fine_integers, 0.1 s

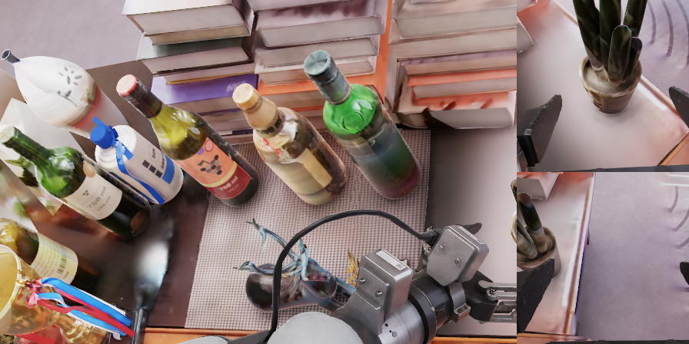R 409 -226 151, 78 9 -62, 14 -99 4, 100. L 423 -80 102, 63 -40 -67, -53 -85 1, 87. Camera 155 -212 859, 37 50 -78, 22 -87 -45
40917,-22647,15068,-27947,-2163,-13557,10040,42287,-7991,10168,25733,-7284,11500,8712

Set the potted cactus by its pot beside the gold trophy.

40917,-22647,15068,-27947,-2163,-13557,10040,42264,-7879,9965,25770,-7355,11518,8820
